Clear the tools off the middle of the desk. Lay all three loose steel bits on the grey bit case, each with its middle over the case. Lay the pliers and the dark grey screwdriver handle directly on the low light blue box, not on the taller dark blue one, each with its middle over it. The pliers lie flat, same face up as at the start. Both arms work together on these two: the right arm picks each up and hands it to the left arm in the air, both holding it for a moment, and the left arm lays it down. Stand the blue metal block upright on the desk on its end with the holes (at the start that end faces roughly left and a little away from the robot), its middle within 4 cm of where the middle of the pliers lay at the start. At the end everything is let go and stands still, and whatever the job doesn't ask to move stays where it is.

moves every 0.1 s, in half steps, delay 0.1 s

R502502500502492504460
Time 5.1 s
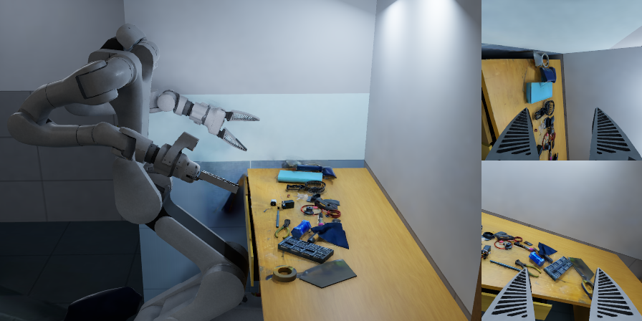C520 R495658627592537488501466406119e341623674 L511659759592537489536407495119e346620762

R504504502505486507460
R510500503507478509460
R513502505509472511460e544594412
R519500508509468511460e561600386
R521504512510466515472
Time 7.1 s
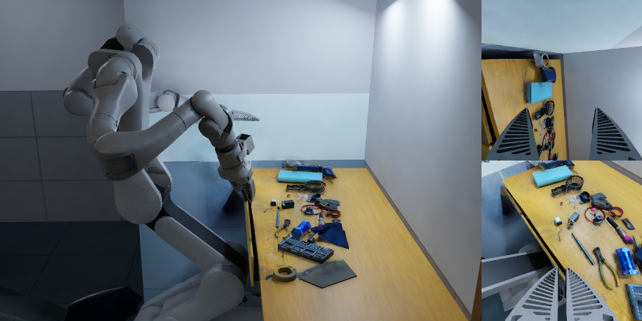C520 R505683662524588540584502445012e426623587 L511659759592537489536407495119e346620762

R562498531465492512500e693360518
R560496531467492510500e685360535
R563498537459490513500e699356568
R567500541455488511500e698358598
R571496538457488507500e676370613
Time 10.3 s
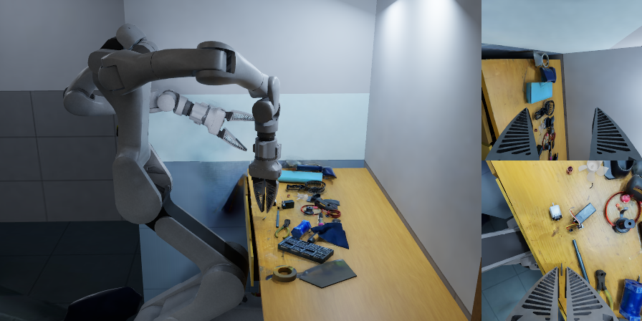C520 R517699669499600501592501460012e479575616 L511659759592537489536407495119e346620762

R504506504
R502508504
R498510502
R498514500
R496516500
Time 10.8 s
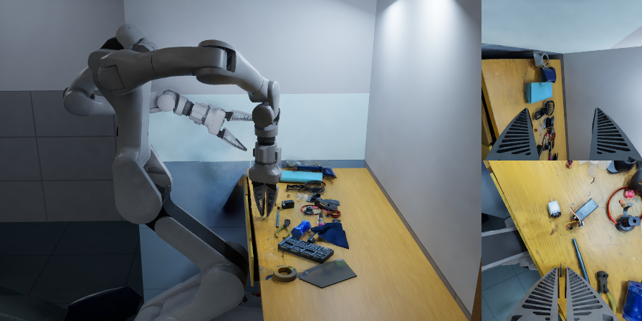C520 R518700670500600501592501460012e479574616 L511659759592537489536407495119e346620762

R498512500e503496508
R498508498e503492508
R502500504
R500502502
hold
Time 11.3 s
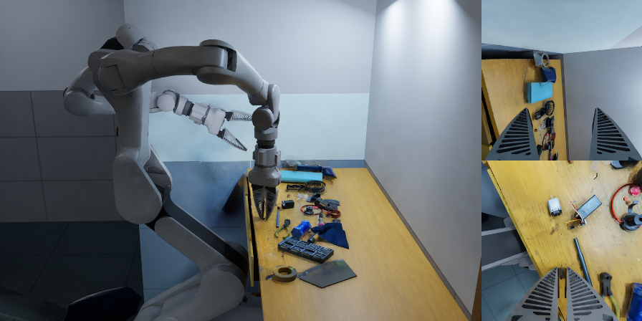C520 R518702670499600501592501460012e479574617 L511659759592537489536407495119e346620762

hold
hold
hold
hold
hold
hold
R500502500
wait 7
R500502500
hold
hold
hold
hold
hold
hold
R500502500500500500495
R500502500500500500495
R500502500500498500495
R502500500498498500495
hold
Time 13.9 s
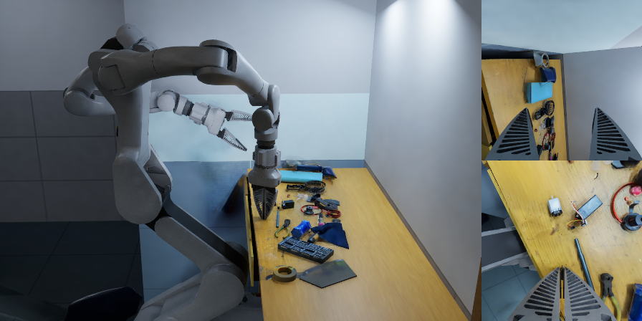C520 R518702670499600501592501460003e480574617 L511659759592537489536407495119e346620762

hold
hold
hold
R500500498500500500507
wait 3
R500474498
R500450498
R512426479
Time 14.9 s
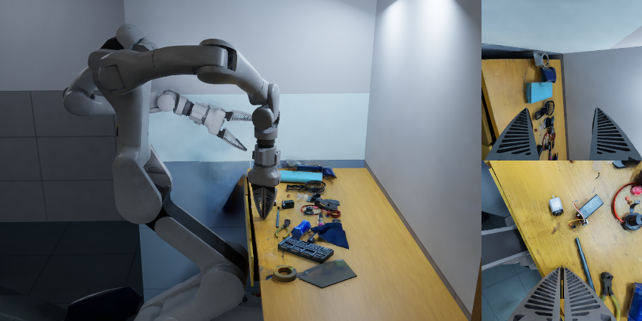C520 R517697669498600501592502461003e478571615 L511659759592537489536407495119e346620762

R522414461
R534440442
R535472434500498496500
R533488434
R525488459
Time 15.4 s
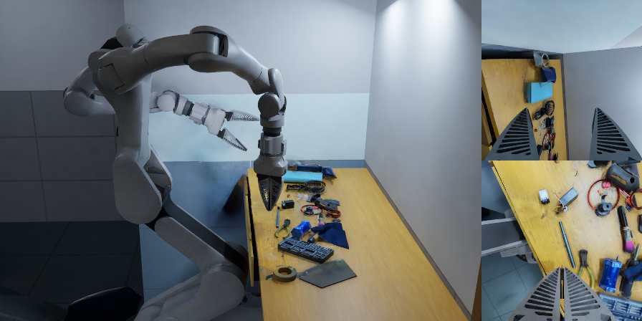C520 R523688654499600500593501462003e474565609 L511659759592537489536407495119e346620762

R527488459
R532492444
R535492436500498498500
R527490457
R527490459e488508479
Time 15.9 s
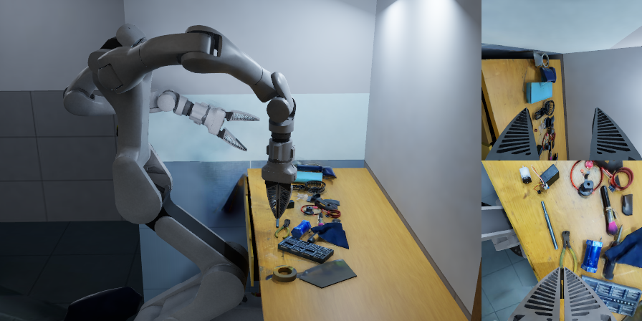C520 R528688642499600500593501463003e470564604 L511659759592537489536407495119e346620762

R532494444e485514476
R529500436
R519502456
R516510468502498500500
R516518466
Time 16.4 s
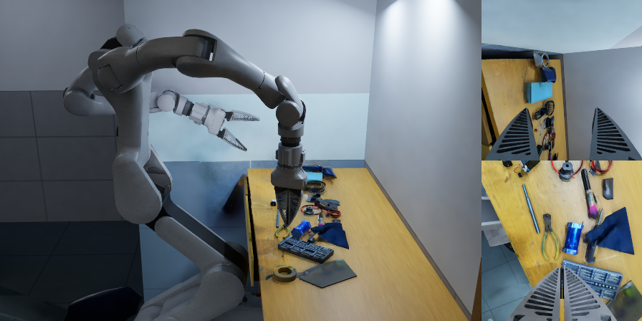C520 R534688629500600500593500464003e468566601 L511659759592537489536407495119e346620762

R514520466
R511516473
R506510483
R503512494
R502516498
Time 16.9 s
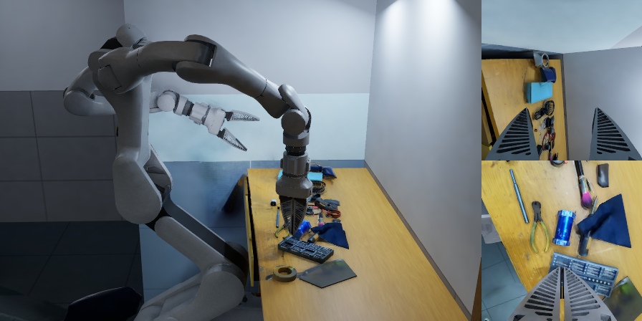C520 R536692624499600501593501464003e468569600 L511659759592537489536407495119e346620762

R502516498
R504512498
R506510497
R506510499
R504508500
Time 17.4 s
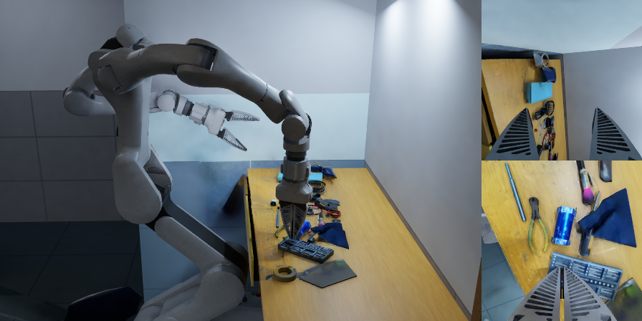C520 R536696623499600501593501464003e468571600 L511659759592537489536407495119e346620762

R504506502
R504506502
R504504502
R504500502
R506498501
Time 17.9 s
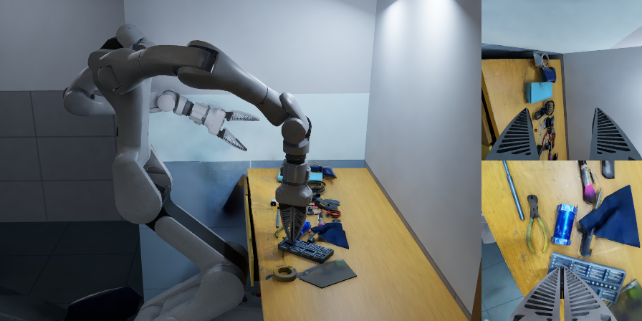C520 R536697623499600501593501464003e468572600 L511659759592537489536407495119e346620762

R506498501
hold
hold
hold
R500500502500500500520
R500500502500500500520
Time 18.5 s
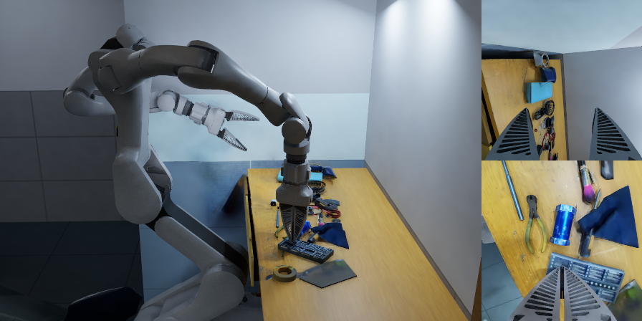C520 R537697623499600501593501464010e468572600 L511659759592537489536407495119e346620762

R500500500500500500512
hold
hold
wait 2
R500476502
R500452502
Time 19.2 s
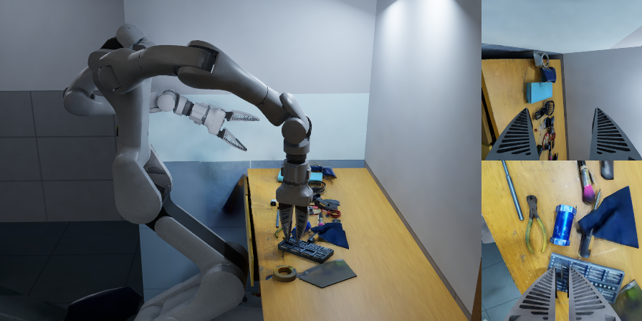C520 R536696623499600501593501464021e468571600 L511659759592537489536407495119e346620762

R502440532506500499500
R501444560510498501500
R497470575514498502500
R496492573514498502500e506516503
R494504571512498503500e508524503
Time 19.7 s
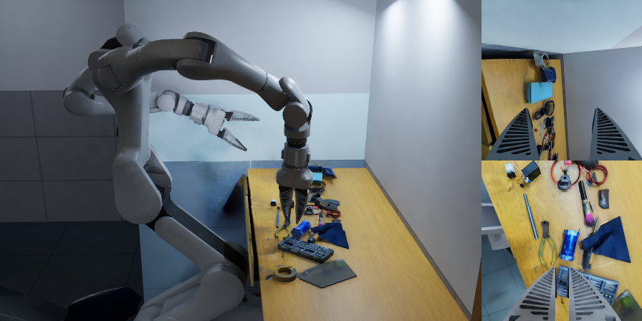C520 R538686638499599510594504467021e468568601 L511659759592537489536407495119e346620762

R487512542506500503500
R488510536506500503500
R491508541508500503500
R492508539506500501500
R496506533506500501500
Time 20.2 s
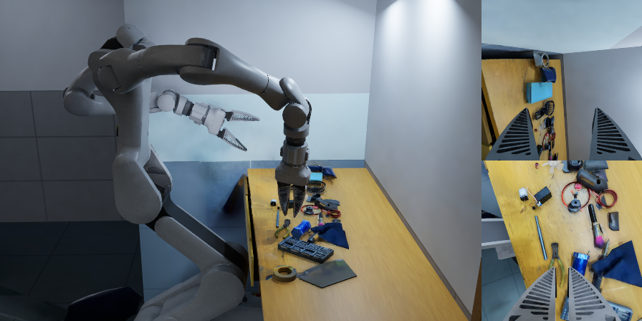C520 R537688648498599516594507467021e470571602 L511659759592537489536407495119e346620762

R493506529
R494504519
R496506515502500502500
R495508513
R495510513502500502500
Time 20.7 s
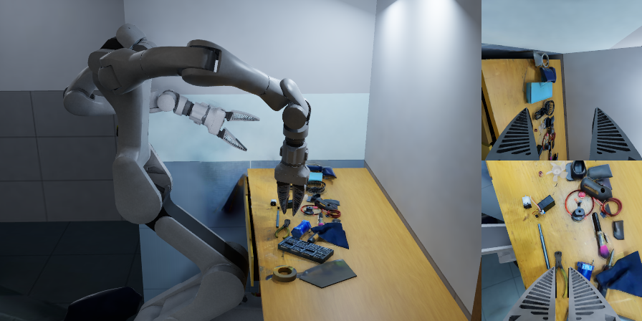C520 R536689652497598518594508468021e471573603 L511659759592537489536407495119e346620762

R497508510
R497508512504500502500
R498506514
R495506513
R497504508
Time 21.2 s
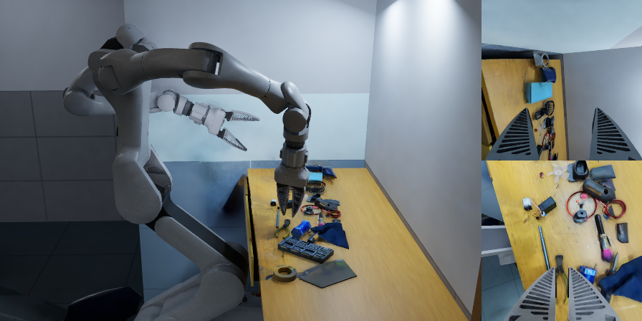C520 R536691654497598519594509469021e472574604 L511659759592537489536407495119e346620762

R497502506
R498500504
R498500504
R496500504
R496500504
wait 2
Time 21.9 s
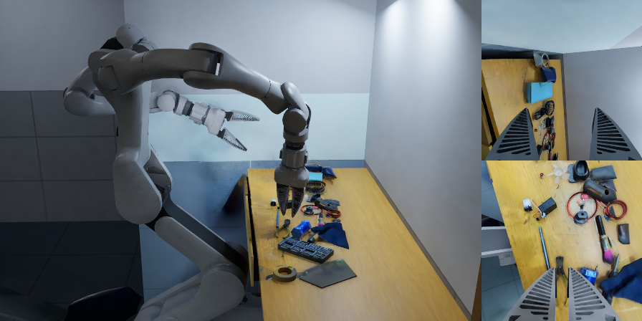C520 R536692655497598520594510469021e472575604 L511659759592537489536407495119e346620762

hold
R496514502500496500500
R494526505500494500500
R496522498
R497520492
R499522492498498498500
R497522492
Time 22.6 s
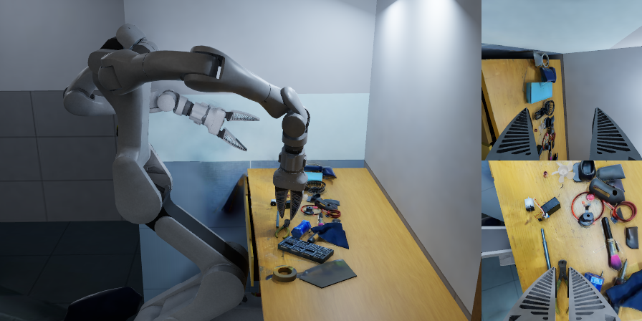C520 R535696656496598520595509471021e472577604 L511659759592537489536407495119e346620762

R497520492498496500500
R499512492
R499510494
R499512492
R499514492
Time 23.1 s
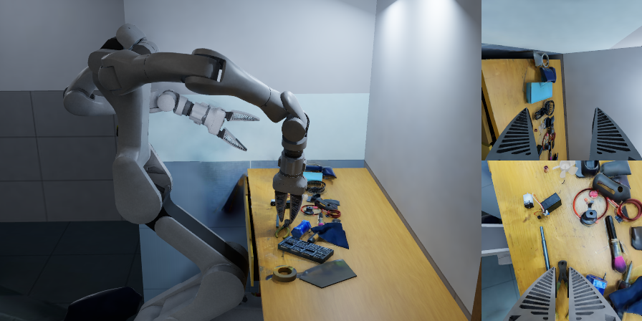C520 R534699657496598520596510473021e473579605 L511659759592537489536407495119e346620762

R501512492
R501510492
R501510492
R501508492
R501506492
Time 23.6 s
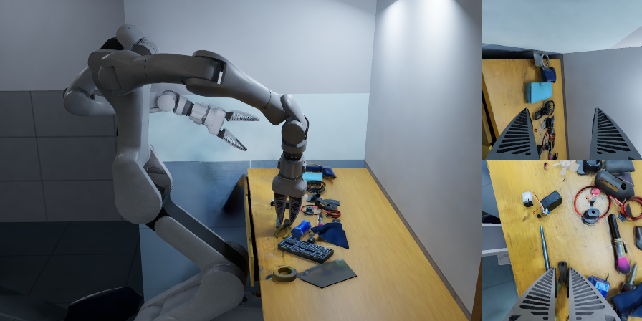C520 R534700657496598520596510472021e473579605 L511659759592537489536407495119e346620762

R501504492
R501502492
R501502494
R502500496
hold
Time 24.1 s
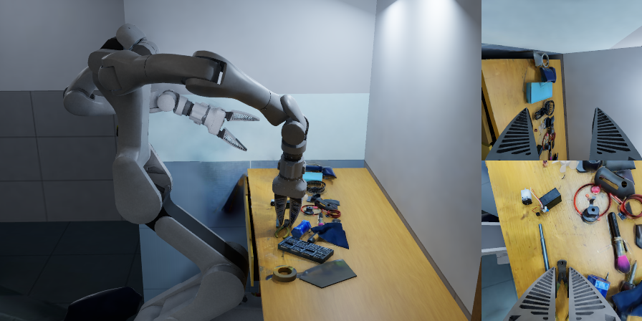C520 R534701656496598520596510473021e473580605 L511659759592537489536407495119e346620762

hold
hold
R500500498500500500478
R500500498500500500478
R500500500500500500482
R500500500500500500482
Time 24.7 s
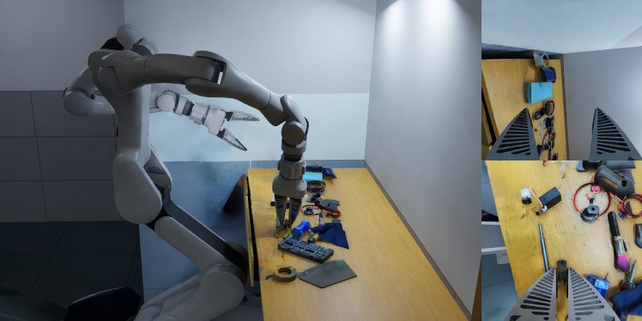C520 R534701656496598519596509473018e472579605 L511659759592537489536407495119e347620762

R500500500500500500482
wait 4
R500480500 L504504500508500497460
R500460500 L508506497515500492460
R507438509502506500490 L512510497521502490469e502500532
R512428521504510500490 L514514498527502487492e503504548
R512446521504508500490 L508512497519502492500
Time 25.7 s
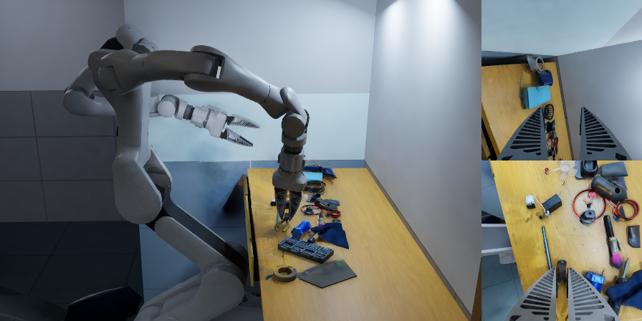C520 R535691657496598520595510470018e472576604 L514660758595530494528406480066e347621765

R518460532508514499490e500500500 L508512497517500492500
R524460552512522499490e505510506 L514510496525500489500e512516535
R517474542508520499490 L512510499521500490500e516518549
R517484546508522501490 L516508496525504487500
R525484562512526501490 L519510494531504486500
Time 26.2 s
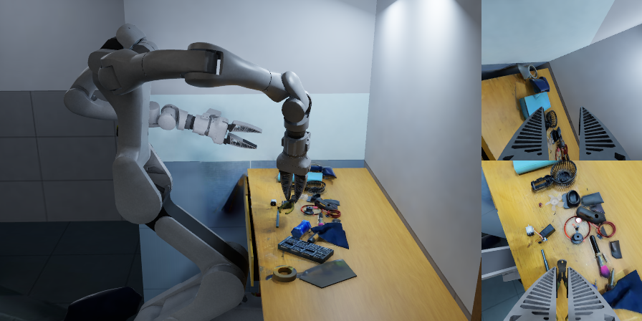C520 R541682668502596528589511456018e473575606 L516663757597523498520410461066e350624771

R515492547508520501490 L516508496521500492500
R513496545508520501490 L516506498521500490500e520524516
R523488560512524501490 L520506498529502487500e526530519
R515492547508518501490 L516504496523502489500
R515494547508518501490e510532517 L517504494521502492500
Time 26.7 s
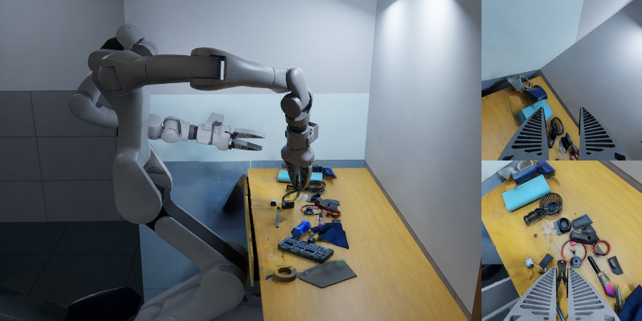C520 R547679680509593535580514441018e476579610 L520665756599514500511420442066e355631773

R523488560512524501490e510538519 L521506494529502489500
R509502543508520503490 L517504494521502492500
R511500545508520503490 L520502496521502492500
R521488562512524501490 L524502495529502491500
R516492549508518501490 L518502496523502491500
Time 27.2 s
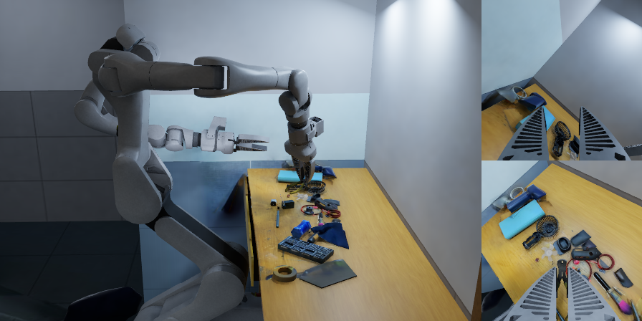C520 R554676694518590540565520427018e478585614 L525667755600506501504436423066e360637773

R516492551508518501490 L520502496523502491500
R525484564512524501490 L525504493531502492500
R518488552510518499490 L522500495523500493500
R520490552510518499490 L522498497523500493500
R524486566514524500490 L526500495530502495500e530522515
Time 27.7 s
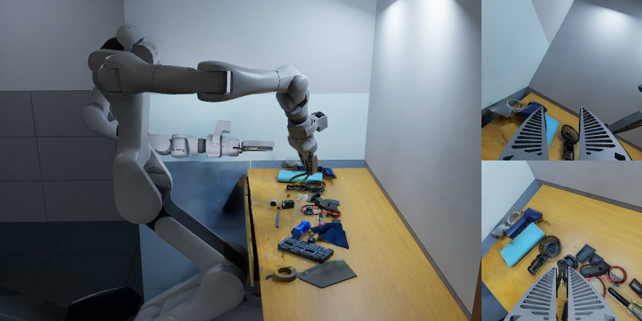C520 R559673705526587543553525419018e480589618 L530668753600500500500454411066e366642774

R518488554510518501490 L522500497524500495500e526518515
R518490552510518499490e504530520 L524498495526500497500
R526482565512524499490e505536524 L529498493530502497500
R510496553510518503490 L525500493522502497500
R512494555510518501490 L526502495524500501500
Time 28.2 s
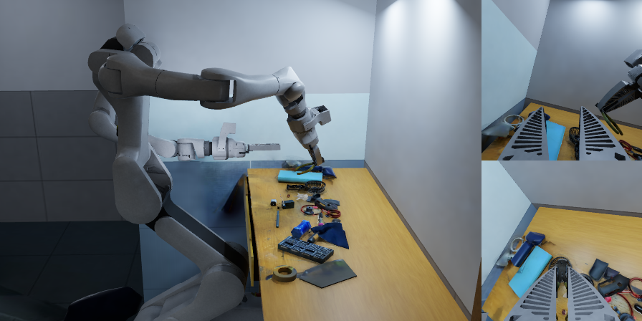C520 R567670719536582544535532412018e481595623 L536668752600498499498478402066e372647777

R523484564514524498490 L531502492532500502500
R515486557512518501490 L527496493524500501500
R514490555510518501490 L529494493524500501500
R523484564512524501490 L533494488530500503500
R515488557510518501490 L527494491522500501500
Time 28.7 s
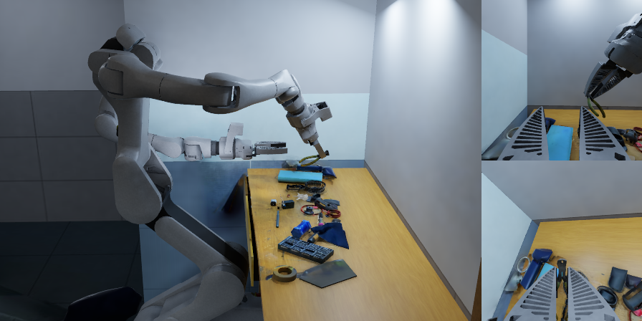C520 R573667731545578543519539410018e482599629 L543668750600501499499502400066e378650778

R512490551510516501490 L531494492525498503500
R518488552512520501490 L539496489535498504500
R517488558512520501490 L545492489539498504500
R515488559510520501490 L547492491539498504500
R507492540508512501490 L552492494527500503500
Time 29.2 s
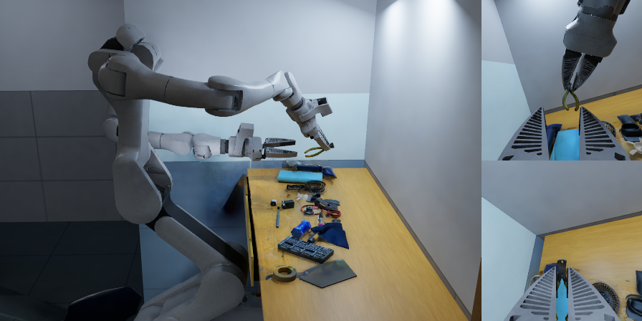C520 R579664742554574541505546411018e483603638 L552668747600504501499532405066e387654778

R496498521 L550494498512500501500
R497500506 L542498499506500499500
R496498504 L534500498506500499500
R496498504e504484498 L526498499
R496498504e506482497 L522500497
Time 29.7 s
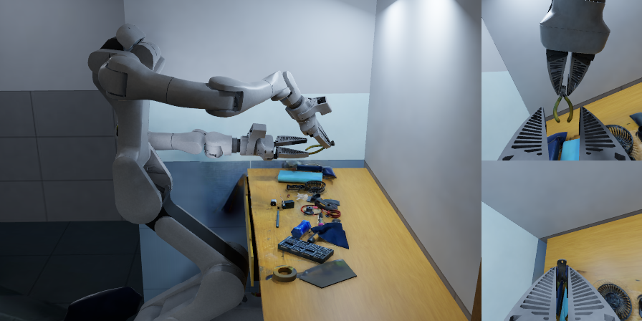C520 R577665745553574542503548412018e483603641 L561667747600504501499538408066e396657778

R506490499 L518502498
R502496500 L516502498
L512502501
L512502501
Re504480498 L512502501
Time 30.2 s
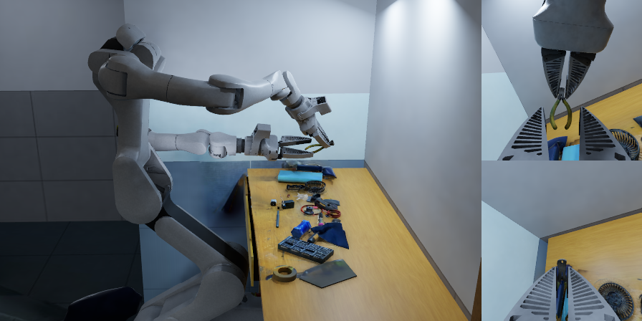C520 R578664745553574542503548412018e484601641 L565667747600504501499539408066e400658778

Re506480497 L512502503
R504492500 L510502503
L506502501
hold
hold
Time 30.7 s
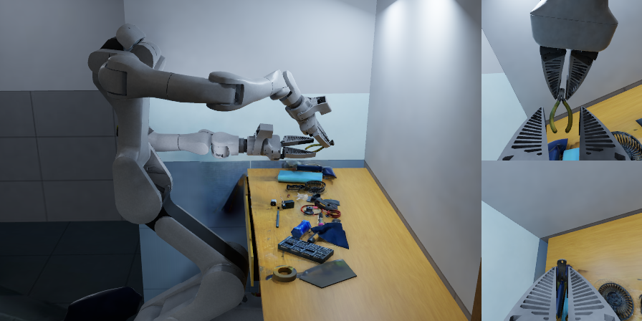C520 R578663745554573542503548412018e484600640 L567667747600504501499539408066e401659778

hold
hold
hold
hold
hold
L500500500500500502460
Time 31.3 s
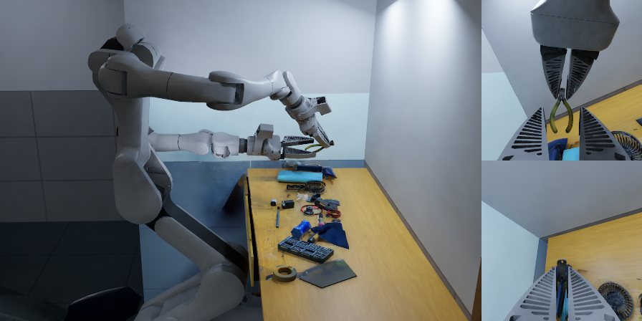C520 R578664745554573542503548412018e484599640 L567667747600504501499539408066e401659778

L500500500500500502460
L500496500500500500460
L500498498500500498460
L500498498500500500460
L500498498500500500460
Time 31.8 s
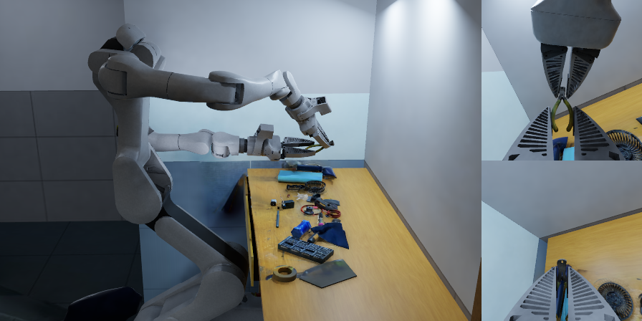C520 R578664745554573542503548412018e484599640 L567668747600505501499539408042e401659778

hold
hold
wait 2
R500500500500500500514
R500500500500500500508
R500500500500500500507
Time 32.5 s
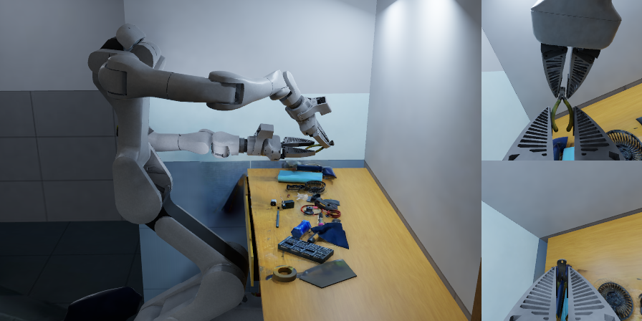C520 R578664745554573542503548412025e484599639 L567668747600505501499538408042e401659778

hold
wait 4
R487482489
R473466479498498500500
R471476455492488501500 L498502502498500502490
R469496439488476501500 L496506502494502505490
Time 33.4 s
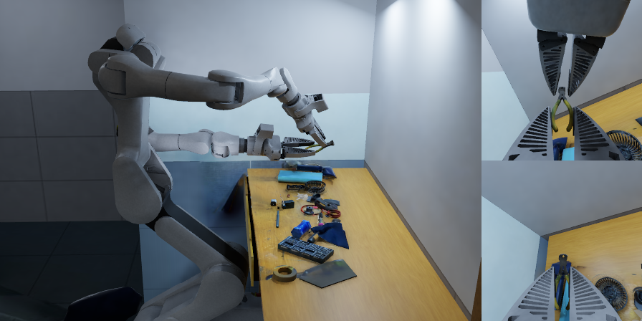C520 R572660740550575543509545411025e483596634 L567667747600505501499538407042e401659777

R481502456492484501500 L494506503496500504490
R481510454490482499500 L492510501495500507490
R470520447484472500500 L490514501493502509490
R482516452486480500500 L492512503495502507490
R484512451488480499500 L492514503493502509490
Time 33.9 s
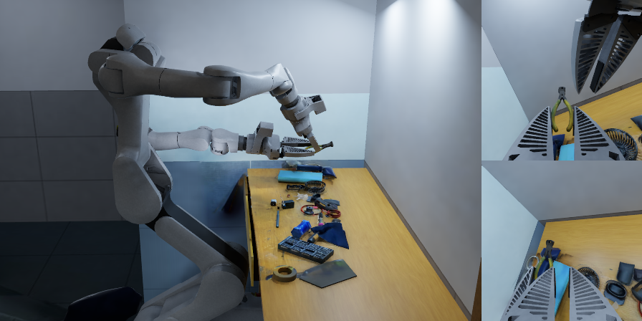C520 R565663730541579544526537411025e482591625 L565669747599510499496534406042e400658777

R473520441486472500500 L488516501489502513490
R482516450488480499500 L490512501493500509490
R482514450488480501500 L488514503491502509490
R473520441484472500500 L486520502487502514490
R484516451486482500500 L488516501491502511490
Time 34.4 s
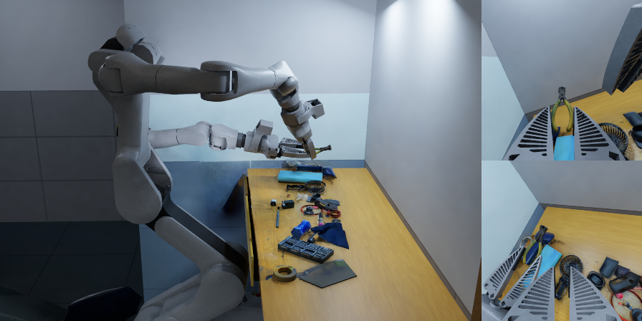C520 R559668718531584543545527415025e481588621 L563672748598519496491526404042e398658777

R483514454488480501500 L488516501491502511490
R473520441484472500500 L486520502489502513490
R478516450488480501500e497502490 L488516501491502509490
R479514454488480501500e497504492 L488518501491502511490
R467526443484474502500 L486522500488502516490
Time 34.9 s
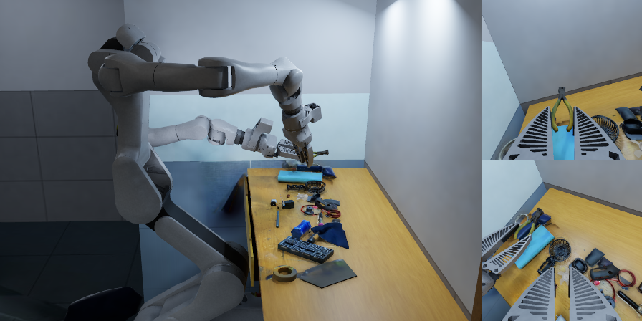C520 R554670708524588540560519423025e480585618 L561675748596526493488518402042e397658776

R475522455488482501500 L490514499491502511490
R476518452488480501500 L490514499491502509490
R471522439484472502500 L486522500487504512490
R477516454488480501500 L490518499491502509490
R477514456488480501500 L492520499491502509490
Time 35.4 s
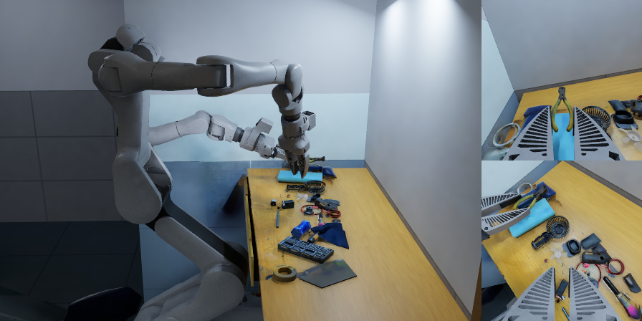C520 R546676695514593534576512436025e479583616 L558681749593535489485508402042e397658776

R471520441484472500500 L490526497487502512490
R479512454488480499500 L492518499491502509490
R479510456490480501500e492470487 L492520497493502507490
R473518443486472500500e490468483 L492528497493502507490
R490504463490480497500 L492526497495502507490
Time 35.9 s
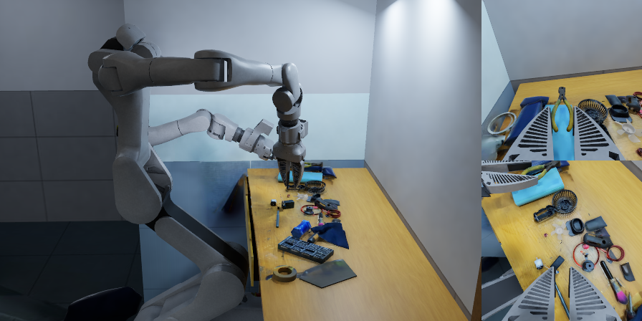C520 R539681683507596525588506453025e478579613 L557686749590540485483501401042e397658776

R484506462490480499500 L494526497496502504490
R475518444486472500500 L496528496
R484510462490480499500 L498520496
R484508464490480499500 L498516496
R478516450486476500500 L498514496
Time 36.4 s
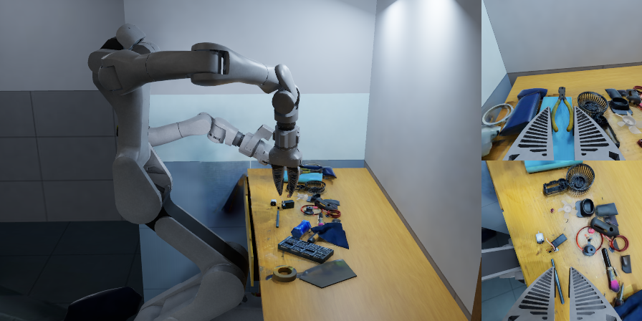C520 R534684673502599517595503470025e476575610 L556691749590541484483500401042e396658776

R481512460490480499500 L496512496
R486510469492484499500 L496510496
R489512471492484499500 L498508496
R491512475494486499500 L498506496
R494508481496490498500e495506491 L498504496
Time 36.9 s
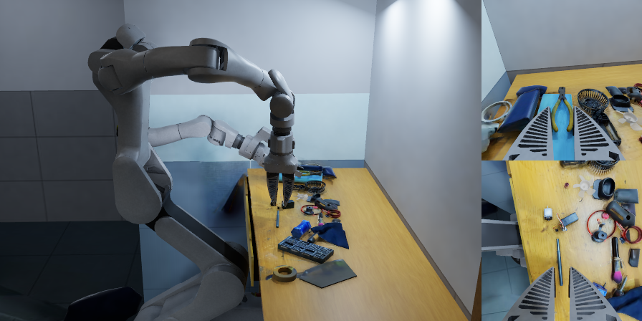C520 R529688664500600509599501485025e474572608 L556693749590542484483500402042e396658776

R496504486496494500500 L498504496
R495510491 L498504496
R497514490498496500500 L498504498
R497516490 L498502498
R495516493 L498502496
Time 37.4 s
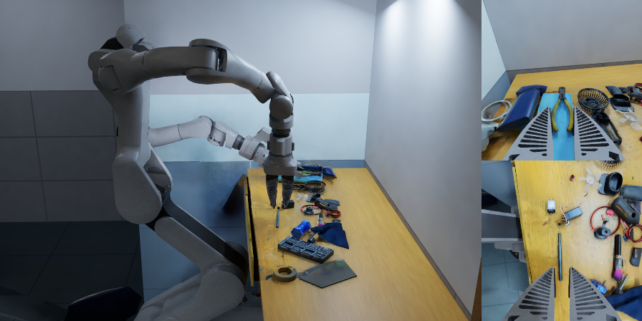C520 R529689662500600507599501489025e474573607 L556693749590542484483500402042e396658776

R495516491498498500500 L498502496
R497514490498496500500 L498502496
R497514492 L498502498
R495510494
R498508496
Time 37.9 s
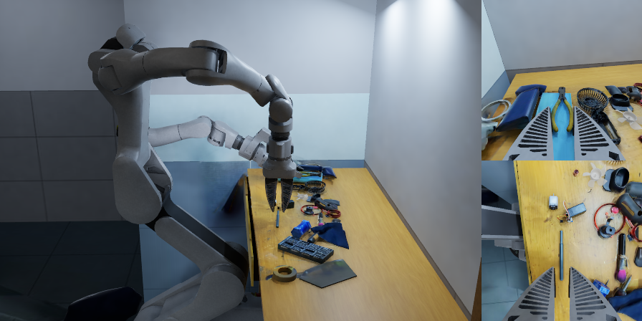C520 R528691661499600507600501491025e473573606 L556694749589542484483499402042e396658776

R500506496
R500506496
R500506496
R502506496
R502504498
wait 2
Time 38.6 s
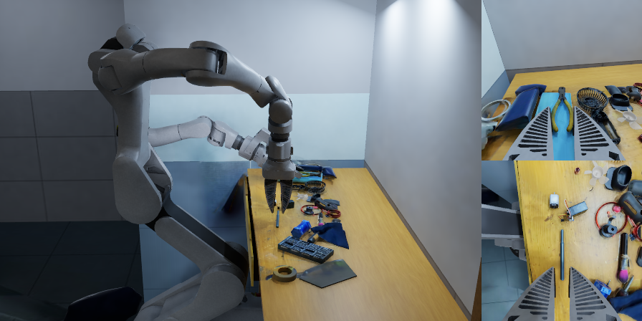C520 R528692661499600507600501491025e473574606 L556694749589542484482499402042e396658776

hold
R500514498 L500500500500500502514
R500528498 L500500500500500502510
R498536500 L500478500500500500509
R498536502 L498456498
R498526502 L491452493
R498516500 L486460487
